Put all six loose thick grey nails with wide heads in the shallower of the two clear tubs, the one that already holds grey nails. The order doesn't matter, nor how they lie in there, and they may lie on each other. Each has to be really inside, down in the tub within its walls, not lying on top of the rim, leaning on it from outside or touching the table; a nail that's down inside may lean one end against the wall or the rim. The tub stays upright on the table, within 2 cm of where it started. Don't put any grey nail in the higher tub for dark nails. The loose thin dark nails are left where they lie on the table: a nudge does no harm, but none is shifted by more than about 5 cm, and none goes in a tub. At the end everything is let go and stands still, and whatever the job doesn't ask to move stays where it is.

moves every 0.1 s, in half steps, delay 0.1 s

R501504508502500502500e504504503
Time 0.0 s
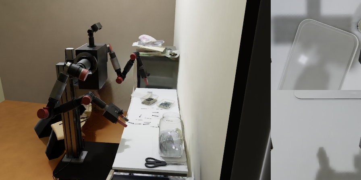C520 R487687597578562493491500400070e364668595 L530684795533594498491501400070e468672809

R503514531507500505500e519514509
R506524560513498508500e534526516 L499498504
R508530586516496513500e553536523
R507530605515494517500e572544530
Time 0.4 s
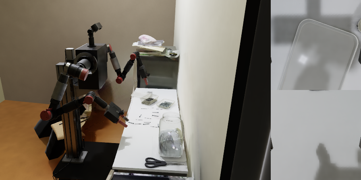C520 R488692608573568499492508401070e371673598 L530684795533594498491501400070e468672809

R505526618515494519500e586544533
R503516626513494520500e600544535
R500504620505492517500e609538537
R496494609500494514500e610528535
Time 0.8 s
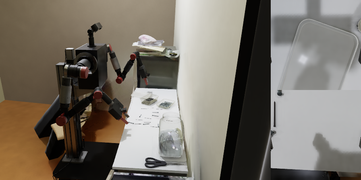C520 R487697634562578509494515401070e390681605 L530684795533594498491501400070e468672809

R491488592494496513500e612518535
R490482569488498508500e608510532
R492478549487502504500e599502527
R494474534486502500500e589496523
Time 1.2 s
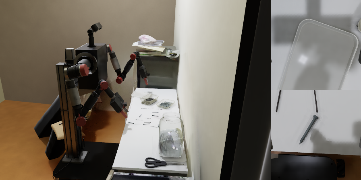C520 R485694650555583503494508401070e411684611 L530684795533594498491501400070e468672809

R494476521486502498500e574492518
R496482510490504496500e555492513
R497488506492502497500e533494508
R500494502e515498507
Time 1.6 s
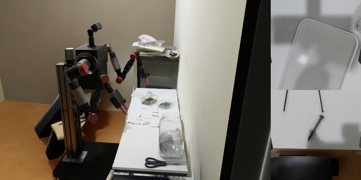C520 R483691652557582495492500400070e423683614 L530684796533594498491501400070e468672809

hold
hold
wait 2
R506506501501504504500e505498505
R516522499504514513500e517496509
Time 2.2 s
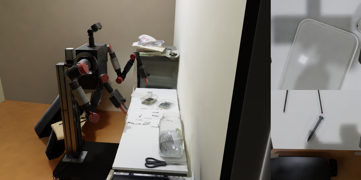C520 R484691652556583494490500400070e426682615 L530684796533594498491501400070e468672809

R525540494509528522500e530492513
R532552493512536528500e538488516
R529556495513540533500e543484519
R523552498512542535500e547482522
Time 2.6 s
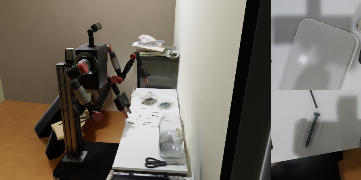C520 R490702651535593489464503407070e432680618 L530684796533594498491501400070e468672809

R514540502511538532500e543482521
R507530505510530526500e534484516
R503516505505516517500e521490510
R500506502501504506500e509496506
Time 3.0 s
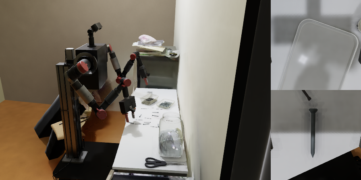C520 R492709651514598490443500418070e439677621 L530684796533594498491501400070e468672809

hold
hold
hold
hold
R500504502500500500460
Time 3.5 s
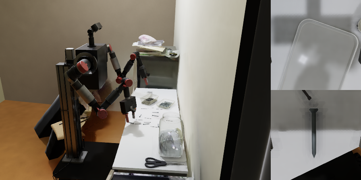C520 R492709651514599490443500418070e440677621 L530684796533594498491501400070e468672809

R498510502500500500460
R498512500500500500460
R498512500500500500472
R498510502500500500484
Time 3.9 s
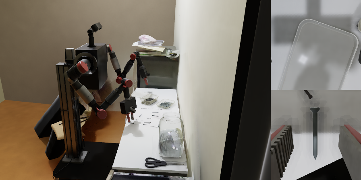C520 R492711652514599490443500418026e439677621 L530684796533594498491501400070e468672809

R498508502500500500495
R500506500
R500506500
R498508500
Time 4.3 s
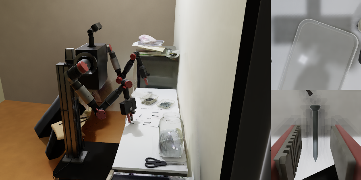C520 R492712652514599491443500418023e438678621 L530684796533594498491501400070e468672809

R498508500
R500506500
R500506502
R498506502
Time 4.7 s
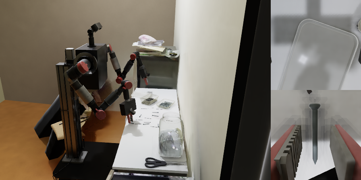C520 R492714652514599491443500418022e437678621 L530684796533594498491501400070e468672809

R498506500
R500506500
R500508500
R498506500
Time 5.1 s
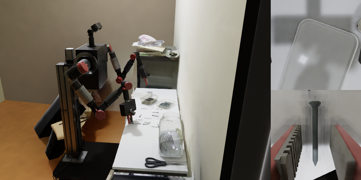C520 R491715652514599491443500418022e436678621 L530684796533594498491501400070e468672809

hold
hold
hold
hold
R500500500500498500478
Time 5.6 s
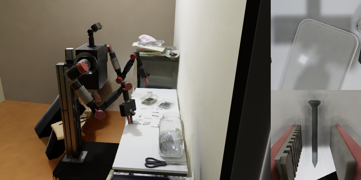C520 R491715652514599491443500418022e436679620 L530684796533594498491501400070e468672809

R500502500500498500478
R500500500500500500488
R500500500500500500495
R500502500500500500495
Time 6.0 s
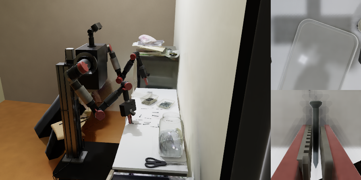C520 R492715652515598491444501417006e436678620 L530684796533594498491501400070e468672809

R500500500500500500495
R500488500
R500476500
R502472500
R502474500
R500484500
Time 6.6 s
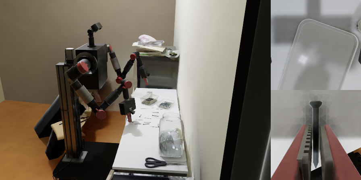C520 R491711652514599490444499417006e437678621 L530684796533594498491501400070e468672809

R500496500
hold
hold
R507500505500498500495e504498503
R523500518503492496495e509496508
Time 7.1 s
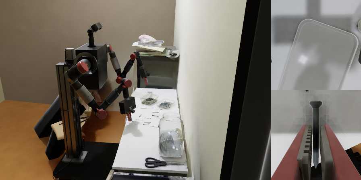C520 R491710652514599490444500417006e439677622 L530684796533594498491501400070e468672809

R543500534505484493495e516492513
R561502549506480491495e523486518
R576500565506474489495e530482525
R588498578507468485495e534476530
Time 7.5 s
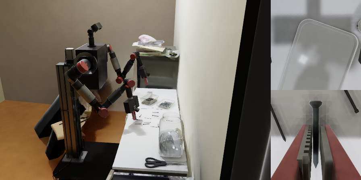C520 R504711662521598497458506410006e443674625 L530684796533594498491501400070e468672809

R596496591507466481495e537472533
R597492597507464481495e539468535
R598488606506460479495e540464537
R597484610506460475495e536462538
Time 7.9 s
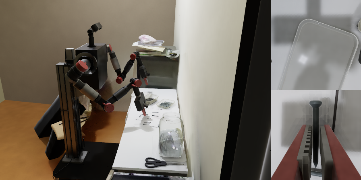C520 R525710683535593510487515402006e451668633 L530684796533594498491501400070e468672809

R591482610504460474495e534460540
R583478607502462474495e532458540
R574478602500464474495e528456539
R567476596499468471495e524458537
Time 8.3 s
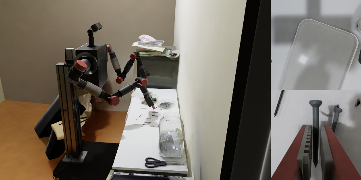C520 R544706706547585524520516403006e458659641 L530684796533594498491501400070e468672809

R558476589499470471495e521460534
R548476577498472475495e517462531
R542478566498476477496e513464529
R534478554497480479496e510470524
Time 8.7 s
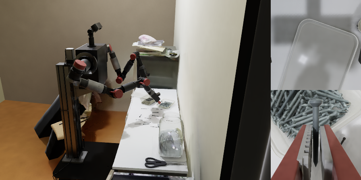C520 R555702723557575533542508410006e462651648 L530684796533594498491501400070e468672809

R524484540497486483496e507476519
R518488527498490488496e504484513
R510492516499494492496e503490507
R503498507e502496502
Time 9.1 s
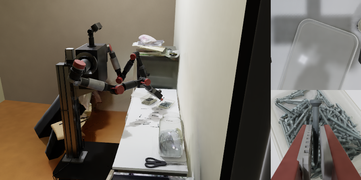C520 R559699729561570537550502414006e463648651 L530684796533594498491501400070e468672809

hold
hold
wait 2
R500514502e499496504
R500544502e499496508
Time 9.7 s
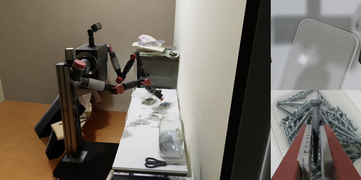C520 R559700730562569537550502414006e463647651 L530684796533594498491501400070e468672809

R500548500e497496508
R500524498e499496504
R498504500
hold
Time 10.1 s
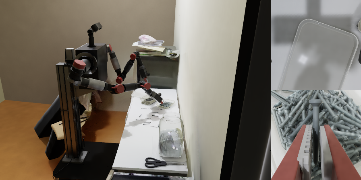C520 R559706730562569537550502414006e463647652 L530684796533594498491501400070e468672809

hold
hold
hold
R500500500500500500516
R500498500500500500516
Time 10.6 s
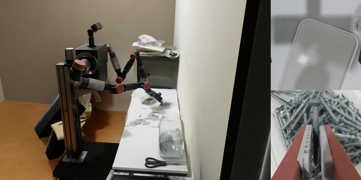C520 R559706730562569537550502414011e463647652 L530684796533594498491501400070e468672809

R500486500500500500509
R500476500
R502472500
R500472500
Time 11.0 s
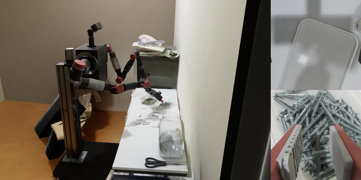C520 R558703730561570537551502414021e463647651 L530684796533594498491501400070e468672809

R500474500
R500486500
hold
hold
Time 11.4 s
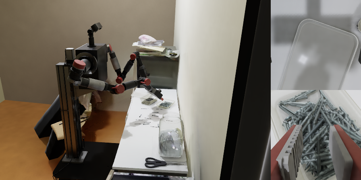C520 R559699730561570538551502414021e464647650 L530684796533594498491501400070e468672809

hold
R499502494498500502500e502498498
R496508477497502506500e501506492
R491514454496504512500e499516482
R485520431493506517500e499522471
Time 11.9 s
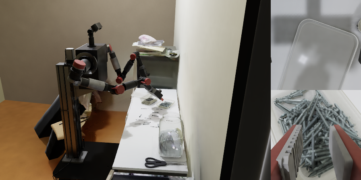C520 R558700725559573535549502413021e464649648 L530684796533594498491501400070e468672809

R477528407490510523500e498528463
R472528390490510525500e495534455
R463530372490510525500e490540448
R452530360487512526500e485542445
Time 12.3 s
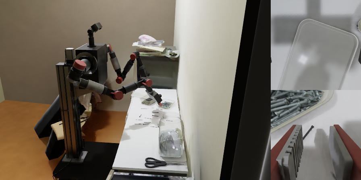C520 R551705702547585526542504410021e462656639 L530684796533594498491501400070e468672809

R442526350485512528500e483540444
R434522349487512528500e479538444
R427516356487512526500e477536445
R423512366488512524500e474534449
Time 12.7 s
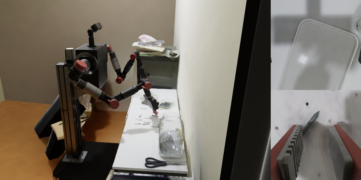C520 R537709671530595513534503406021e458664628 L530684796533594498491501400070e468672809

R426508382490510521500e475528455
R437506404491508517500e478522462
R451502429494508513500e484514473
R470500459497504508500e490508484
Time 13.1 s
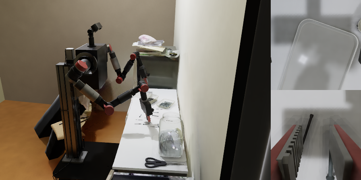C520 R524710650517598506527501404021e454669620 L530684796533594498491501400070e468672809

R488502484e497504493
hold
hold
hold
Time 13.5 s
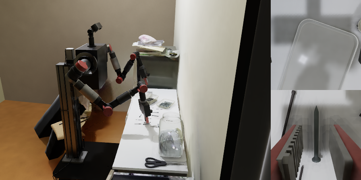C520 R522711648516599505527501404021e453670618 L530684796533594498491501400070e468672809

hold
R498502500
R498506500
R498508500
R498508500
R498506500
R498506500
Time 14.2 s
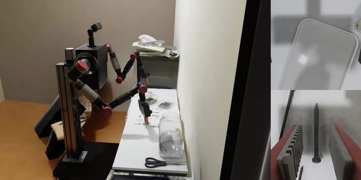C520 R522712648516599505527501404021e452670618 L530684796533594498491501400070e468672809

R498506500
R498506500
R498508500
R498508500
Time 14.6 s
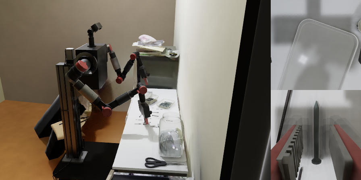C520 R521713648516598505526501404021e451671618 L530684796533594498491501400070e468672809

R498506500
R498506500
R498506500
hold
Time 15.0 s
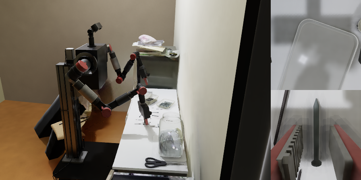C520 R521714647516598505526501404021e451671618 L530684796533594498491501400070e468672809

hold
hold
hold
R500500500500500500480
R500500500500500500480
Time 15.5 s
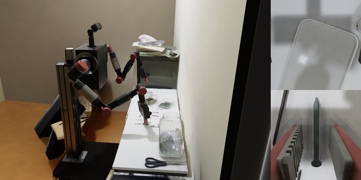C520 R521715647516598505526501404011e451671618 L530684796533594498491501400070e468672809

R500500500500500500489
R500500500500500500495
R500500500500500500495
R500500500500500500495
R500488500
R500476500
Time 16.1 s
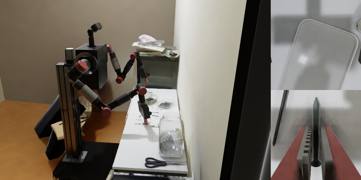C520 R520714647516599505526501404006e451671618 L530684796533594498491501400070e468672809

R498474500
R500472500
R502484500
hold
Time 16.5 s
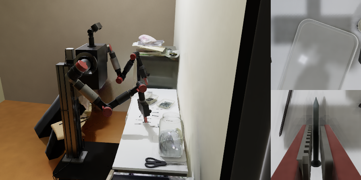C520 R520709647516599505527500404006e452670618 L530684796533594498491501400070e468672809

hold
hold
R505500507500498498495e500500502
R524500526503496494495e506494511
R546500550506494489495e512488522
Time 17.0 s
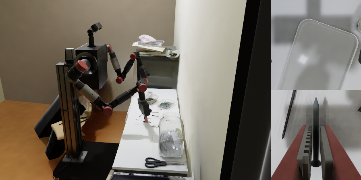C520 R523709649518598506528501404006e454669620 L530684796533594498491501400070e468672809

R564498576509492485495e519482534
R577496598511490482495e523474542
R584492615512488478495e524470549
R582488629512486476495e524466553
